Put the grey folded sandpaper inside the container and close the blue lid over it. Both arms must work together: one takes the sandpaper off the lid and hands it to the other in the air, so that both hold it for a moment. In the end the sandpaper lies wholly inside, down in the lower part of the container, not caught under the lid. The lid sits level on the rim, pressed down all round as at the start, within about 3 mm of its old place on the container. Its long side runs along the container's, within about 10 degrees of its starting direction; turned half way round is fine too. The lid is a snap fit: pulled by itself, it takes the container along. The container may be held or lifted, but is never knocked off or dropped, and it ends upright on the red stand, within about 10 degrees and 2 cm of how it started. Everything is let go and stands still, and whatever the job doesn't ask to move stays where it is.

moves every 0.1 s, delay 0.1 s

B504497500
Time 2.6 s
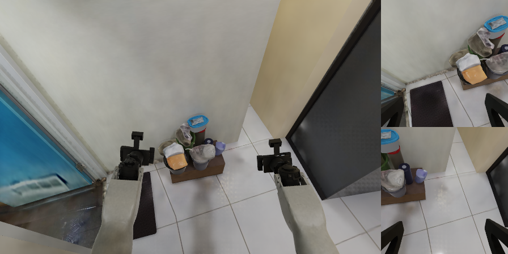C551 R588690361509564576599485502089e580655212 L443682367492560579599515499089e451655215 E500551

R501501499 B509495502
R502501499 B513493504
B517491504
B518490504
B518490505
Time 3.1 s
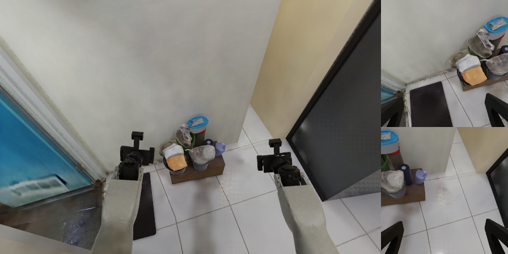C551 R587689359508564576599485503089e580653209 L442680362491560579599515500089e452653211 E500551

B518490505
B518490505
B518490505
B518490504
B518489504
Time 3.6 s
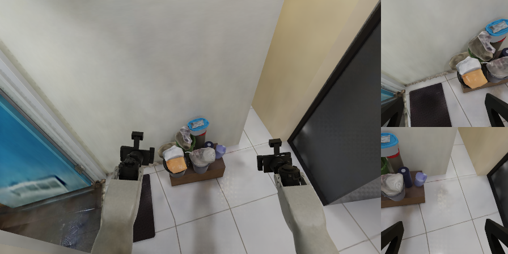C551 R588686361508564576599485502089e580651211 L443678366491560579599515499089e451651215 E500551

B518489505
B518489505
B518490505
B518490505
B518490505
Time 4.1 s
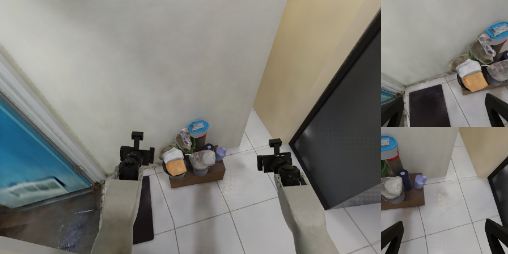C551 R590687365508564576599485502089e582652215 L444679370491560579599515500089e453652218 E500551

B517490505
B517490504
B517490504
B518490505
B518490505
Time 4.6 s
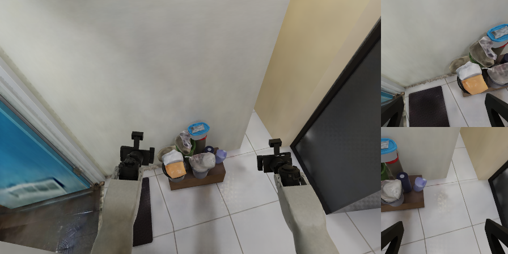C551 R591684361508564576599485502089e583648211 L446675366491560579599515499089e454648214 E500551

B518489505
B518489505
B518489504
B518490505
B518490505
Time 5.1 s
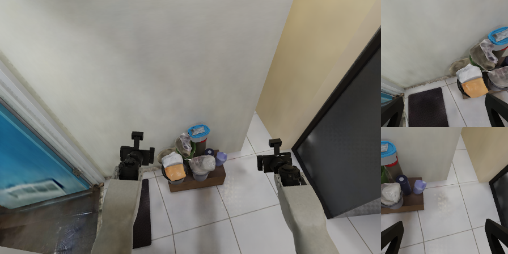C550 R584687360509564576599485501089e575652211 L439679367492560579599515499089e447652215 E500551

B518490505
B518490505
B518489505
B518489505
B518489504
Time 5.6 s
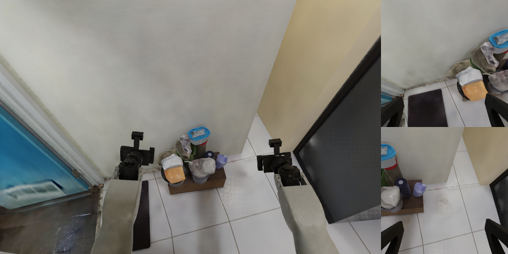C551 R587688361508564576599485503089e580652211 L441680364491560579599515500089e452653213 E500551

B518490504
B518490505
B518490505
B518490505
B518489505
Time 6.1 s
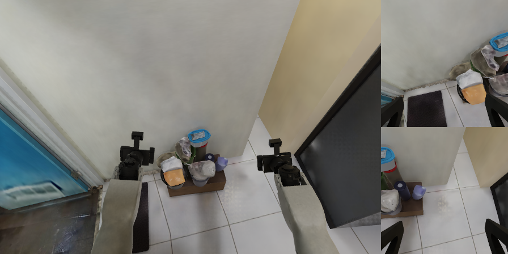C551 R585689362508564576599485502089e578654212 L440681367491560579599515500089e449654215 E500551

B518489504
B518489504
B518490505
B517490505
B517490505
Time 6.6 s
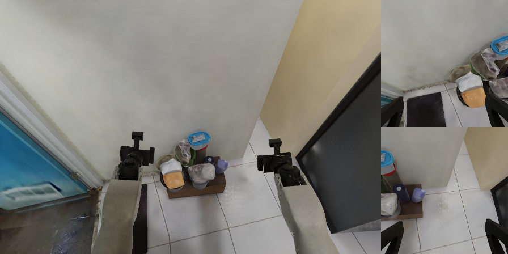C551 R588688358508564576599485502089e580653208 L443680362491560579599515500089e452653211 E500551

B517490505
B518490504
B518490504
B518489505
B518489505
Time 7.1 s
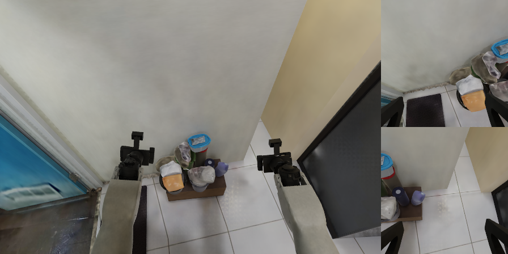C552 R588688358509564576599485502089e580653208 L443680363492560579599515499089e451653212 E500551

B518489505
B518489505
B518490505
B518490505
B518490504
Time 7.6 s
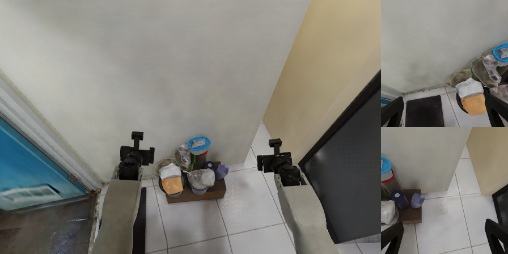C551 R587687364508564576599485503089e579652214 L441679368491560579599515500089e451652216 E500551

B518490504
B517490505
B517489505
B517489505
B518489505
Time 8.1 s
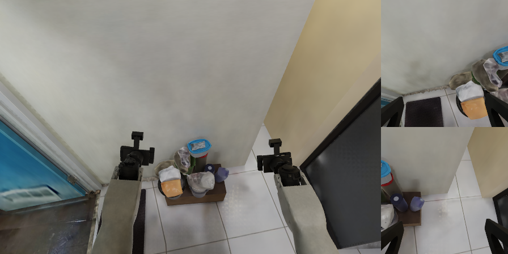C551 R589689359509564576599485501089e580653209 L444680365492560579599515498089e451653214 E500551

B518490504
B518490504
B518490505
B518490505
B518489505
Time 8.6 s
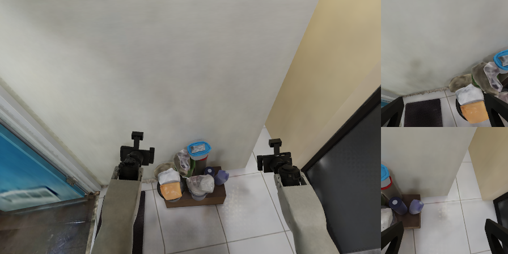C551 R589688362509564576599485502089e581652212 L444679368492560579599515499089e452652216 E500551

B518489505
B518489504
B518489504
B517490505
B517490505
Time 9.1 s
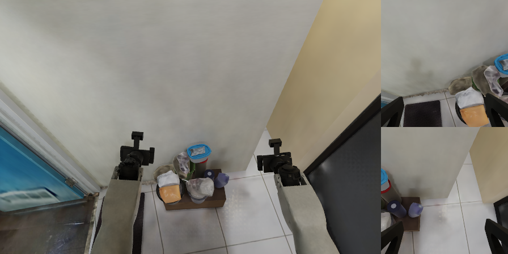C551 R588690357509564576599485502089e579655207 L443682363492560579599515499089e451655211 E500551

B517490505
B518490505
B518489504
B518489504
B518489505
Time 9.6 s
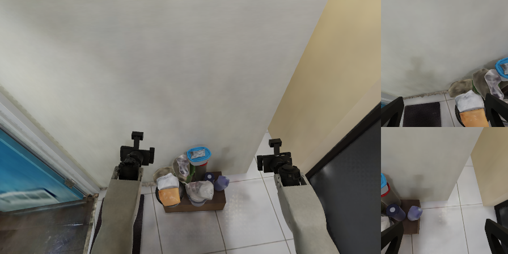C551 R588688358509564576599485501089e579653208 L443680364492560579599515499089e450653213 E500551

B518490505
B518490505
B517490505
B517490505
B517489504
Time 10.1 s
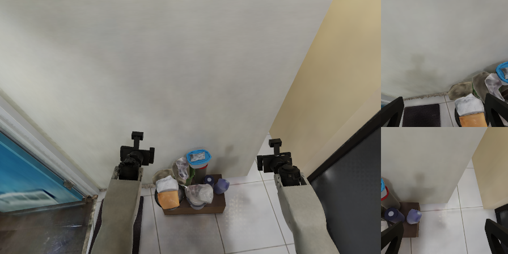C551 R590686365508564576599485502089e582650215 L445678370491560579599515500089e454651218 E500551

B518489504
B518489505
B518490505
B518490505
B517490505
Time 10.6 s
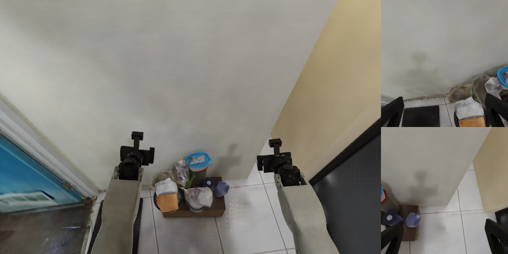C551 R586689360508564576599485503089e579653210 L441680364491560579599515500089e450653212 E500551

B517490505
B517489504
B518489504
B518489505
B518489505
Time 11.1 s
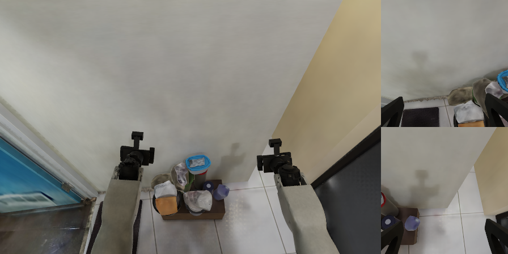C551 R588691360508564576599485502089e580655210 L443683365491560579599515500089e452656213 E500551

B518490505
B518490505
B518490504
B518490504
B517489505
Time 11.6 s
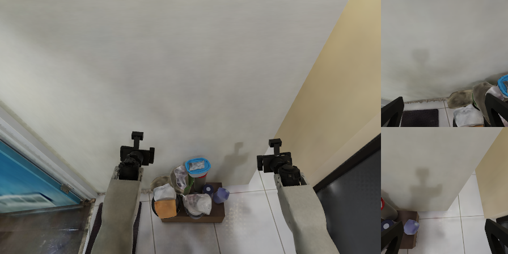C551 R588687362508564576599485502089e580652212 L443679367492560579599515499089e451652215 E500551

B517489505
B517489505
B517490505
B518490504
B518490504
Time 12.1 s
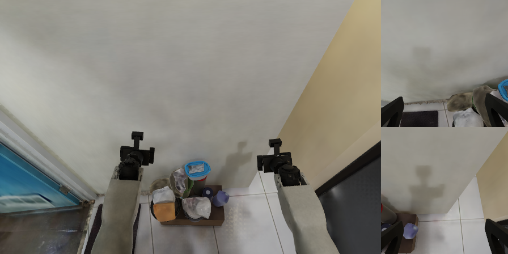C550 R588686363508564576599485502089e580650213 L442678368491560579599515499089e451651216 E500551

B518490504
B518489505
B518489505
B517489505
B517489505
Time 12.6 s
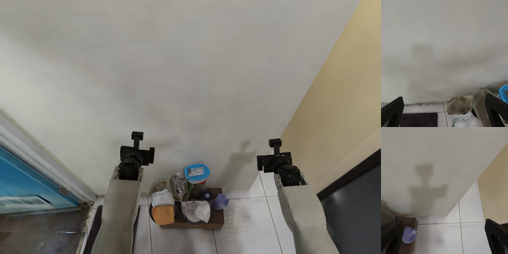C551 R586689361509564576599485502089e578654211 L441681366492560579599515499089e449654214 E500551

B517490505
B517490505
B518490505
B518490504
B518489504
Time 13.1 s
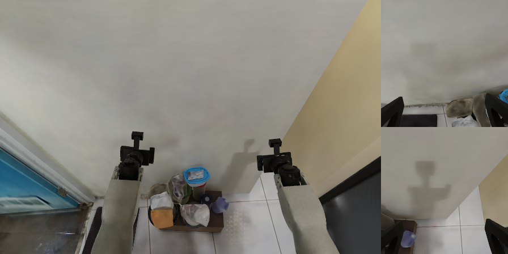C551 R591690361509564576599485502089e583654211 L446682366492560579599515499089e455655215 E500551

B518489505
B517489505
B517489505
B517490505
B513492503
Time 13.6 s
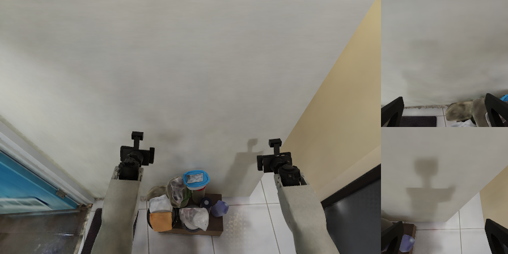C551 R591690359508564576599485502089e583654208 L445681364491560579599515499089e454654212 E500551

B509494501
B505496501
hold
hold
hold
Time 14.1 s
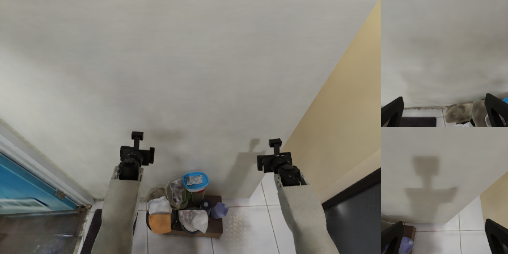C551 R589692359508564576599485502089e581656209 L444683364491560579599515499089e452656212 E500551

hold
R497504500501498501500 L503504498501501502500
R494509501501496502500 L507508497501501504500
R490519501502493503500 L515516493502503508500
R487525501503490504500 L520526488502503510500
R485530501504488505500 L523531485502504511490
R486531500503488505500 L522533484502504512490
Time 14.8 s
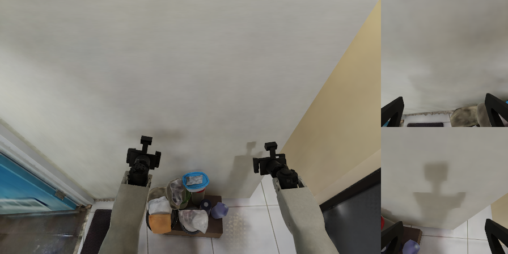C551 R583698361496561579599490513089e584656209 L450688363488556582597526496087e453656209 E500551

R489528500503490505500 L520527487502504511493
R487527502503489505500 L520526488503504511494
R485526504504488505500 L519526488503503512494
R487524505504489504500 L518526488503503512500
R489524504504490504500 L522528487502504511494
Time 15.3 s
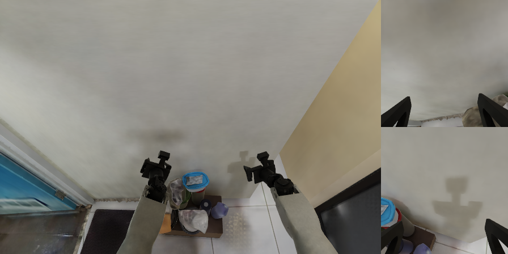C551 R574714360472554579594498534089e589655213 L462702356482547586588547492073e454656204 E500551

R487526504504489505500 L522528487503504511494
R487525504503489505500 L521526488502504511500
R487525504503489505500 L521527488502503511494
R487525505504489505500 L522527489503504512494
R487523506504490505500 L523526490503504510500
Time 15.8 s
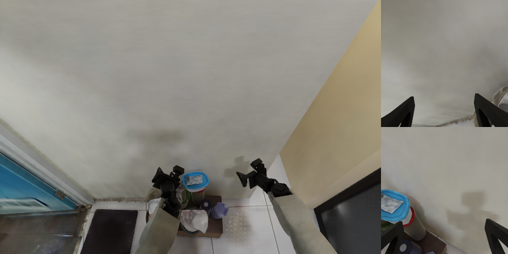C551 R566728360451546574585504553089e590654223 L471715350479539590575565490061e456656203 E500551

R487524506504490505500 L524526490503504510494
R485525506505489506500 L523524491504503511494
R483524507504489505500 L522521493503503511500
R483520508503491505500 L525524491502504511493
R488511509502494504500 L515514495502503506493
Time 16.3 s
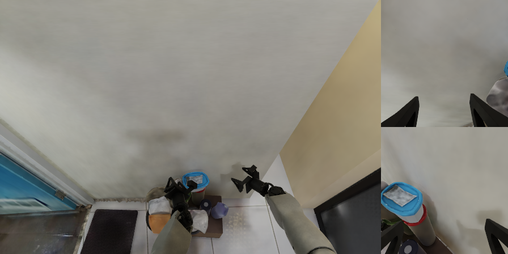C551 R560741360434537566573507568089e586651241 L482728344478530593560579489053e461657206 E500551

R491509509502496503500 L516516495502503507500
R491508506503495503500 L509509498502501505500
R488515503502493503500 L512513497502502506500
R480512501503490505500 L521517494503503508494
R487513510503493504500e490510535 L517517494502503507494
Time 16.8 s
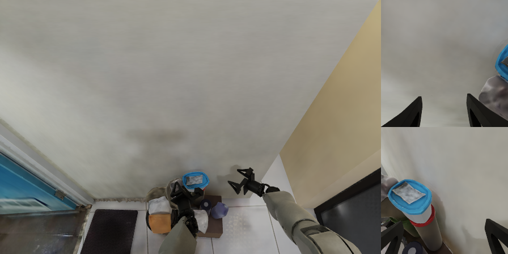C551 R556746360426532560565508576089e581646259 L487732342478525594552585490048e464658208 E500551

R488521508502495501500 L518525492501503507500
R492521506502496502500 L510516496502501504500
R489521500502494503500e495523515 L510521494502502506500
R494519501502495503500e498523512 L507517495501501504500
R486520500502494502500 L513523492502502507494
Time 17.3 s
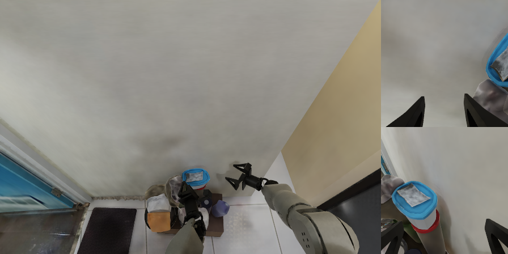C551 R549740365419526553557508582089e574640273 L492726343481519596542590491043e461658209 E500551

R488517503503494504500 L508519493501501505494
R493511506502496503500e499518506 L504514496500501503500e492522496
R498506505e500511503 L500507499e488513501
R494512502501498499500 L506516496502502505500
R493513502502496502500 L505513497502502506500
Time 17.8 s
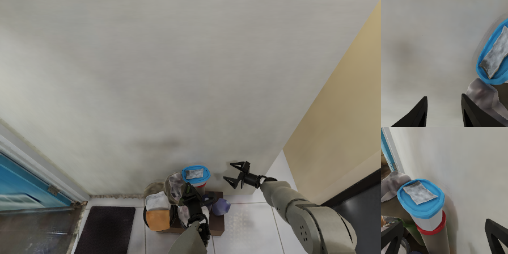C551 R548731360415522548551508586089e576633270 L498717336481517597537592491037e462653202 E500551

R496510503502496503500e500516503 L503510499500501503500e494518500
R494513502502496502500 L507512498501501504500
R496513504502497503500 L504513497501501504500e496524497
R497509503501497502500e500516502 L502513496500501502495e493517500
R492515501502497500500 L506521496502502505495
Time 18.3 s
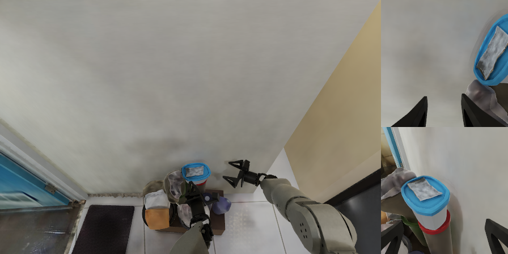C551 R546729361411518542544508590089e577634273 L502714336482514597531595492035e460655204 E500551

R493513503502496501500 L505517498502501505500
R495511504502496503500 L502513500500501503500
R498508504501498503500e500516504 L501503502e492518498
R493514503502498500500 L506517499502502505500
R493514503503495503500 L505519498501501506500
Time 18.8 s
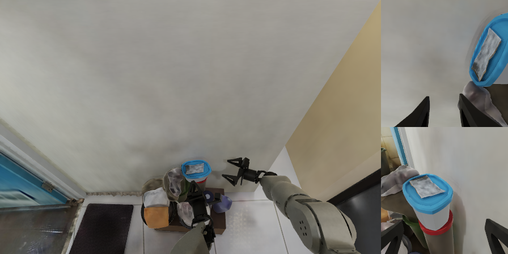C551 R545722363409515539540507591089e578630275 L505707337483511598526596494032e459652204 E500551

R490516502502494503500 L507521497501501506500
R494515503502495504500 L504512500501501503500
R491521502502495502500 L505524501502502506500e502533497
R493519503502495502500 L501521502502502505500e502533494
R496514504502496503500 L499518500
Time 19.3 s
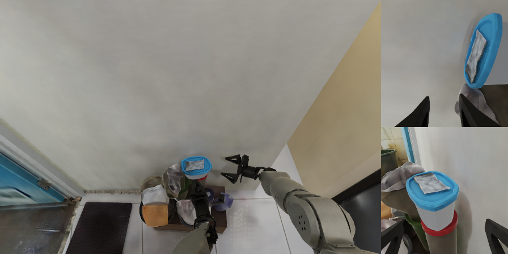C551 R539719364405511531531506595089e574630279 L504704337485506599516599496032e454653205 E500551

R492518501502495502500 L505523498501501503500
R494516504502496502500 L506519499502501504500
R496513504502496503500 L502517500
R494515503502496503500 L501517501500501503500
R496512504502497503500 L501512502501501503500e498526495
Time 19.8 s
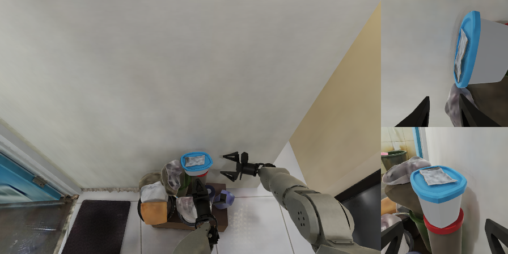C551 R539713363403507523524505597089e576629280 L509700337486505599512599496032e456654204 E500551

R491517502502496502500 L501522505501502504500e503528498
R493515503502496503500 L499517504
R491520501502494503500 L503520504501501503500
R491519502502496502500 L504520505501501504500
R493515504502496503500 L502516504501501503500e505530495
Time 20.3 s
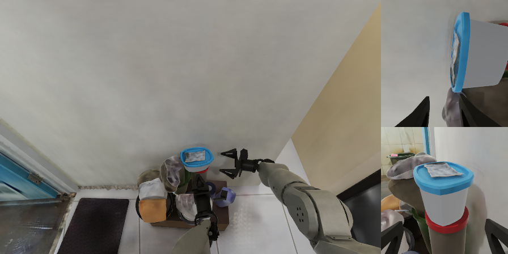C551 R535709362401503516516503599089e574628281 L508695337488503599506600498032e454655202 E500551

R494514503502496503500 L498515505501501503500e506529492
R493514503502497502500 L498512506
R492513503501497502500 L506516503500501501500
R492510502501497502500 L505513504
R492508503 L501510505e507518498
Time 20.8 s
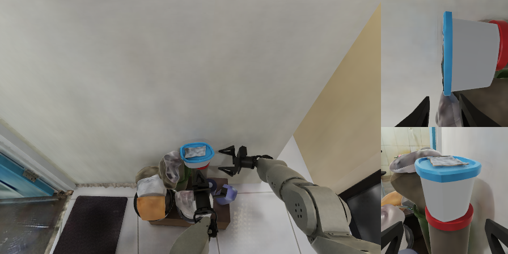C550 R533696361401499510510501599089e573619282 L508683339490502599501600498032e455647201 E500551

R493508503501498501500 L500507506501500501500e511516496
R496507501e499508503 L500506504
R495508497e498500507 L504506502
R491504500 L504506503
R492500502 L502503503
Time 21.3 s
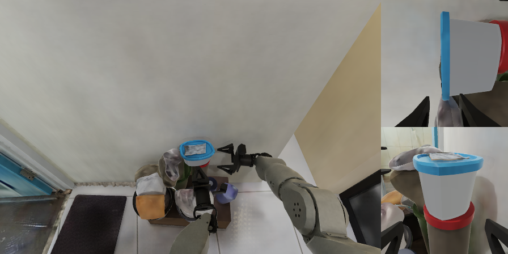C551 R532705360400498506506502600089e575629281 L510690340488500599500600500032e461657199 E500551

R496497505 L501502502
R499498503
hold
hold
hold
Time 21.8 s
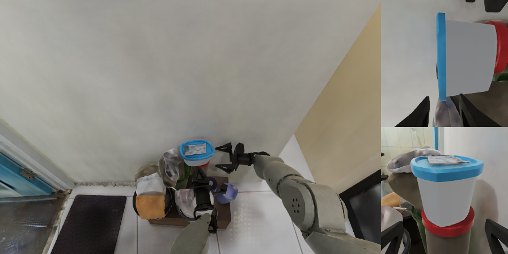C551 R531703362400497506506500600089e574627283 L510690340488500599500600500032e462657199 E500551

R500502500
hold
Re500505496
Re500505496
Re500505496
Re500505496
Re500505496
R494502501500500498500 L500501504500501501500
R487503501500501496500 L499501508
R477503501499501494500 L496499515
R468500500499501493500 L496496519500502500500e508496510
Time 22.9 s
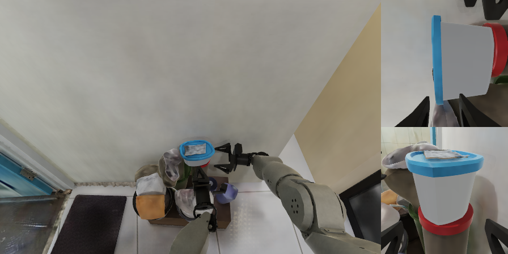C551 R528705363400503509509500600089e572629281 L510693343490502599499600498032e462657201 E500551

R469497500499500496500e485534459 L496492520e508499508
R471501497e487530465 L497495517
R475508491e490516481 L500500512
R480507493 L501502509
R489501501 L499502507
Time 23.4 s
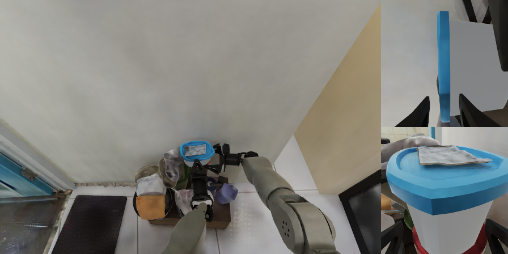C551 R511701362401507510510501600089e560629272 L502684350492500600499600500032e456650205 E500551

R493497505 L499503505
R497498503 L500502503500500500468e506501500
R498501500 L500502501500500500468e506501498
L500502499500500500481
R498502498 L500502499500500500489
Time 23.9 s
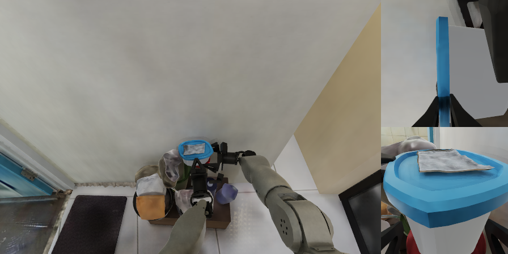C551 R509699364401507511511500599090e559628273 L502684353492501600499600499012e458650207 E500551

R499502499 L501502498500500500489
R499502499 L500503499500500500489
R498502499500499500460 L500503499
R499501499500499500460 L500502499
R498502496500498499460
R498501498500499499460
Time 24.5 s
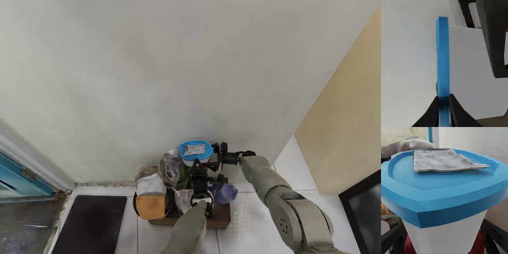C551 R509699364401506512512500599080e559628273 L502684352492500600499600500012e458650207 E500551

R499502498500499500460 L500503501
R499504497e501498504 L501499501
R499504498 L501495500
R499503500 L500493500
R500503500 L499492501
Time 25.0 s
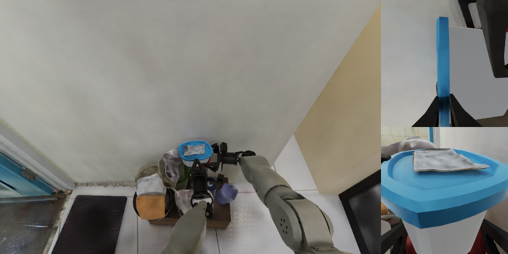C551 R509699364401506511511501599080e559628273 L502684352492501600500600499012e458650206 E500551

R500503500 L500492501
R500504500 L500491501
R500504500 L501488501
R500504500 L500488501e504501496
R500504500 L500489501503500501490e505501496
